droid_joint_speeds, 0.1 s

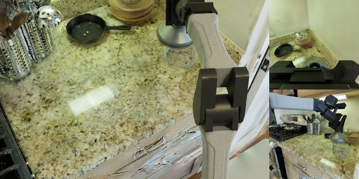R joints -26 125 121 -29 -2 0, 540 -262 197, 77 -35 -53, -42 -91 -1, 53. Camera -77 254 850, 53 -31 -79, -50 -87 0

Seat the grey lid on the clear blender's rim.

[-0.09, 0.27, 0.47, -0.20, 0.01, 0.00, 0.83]
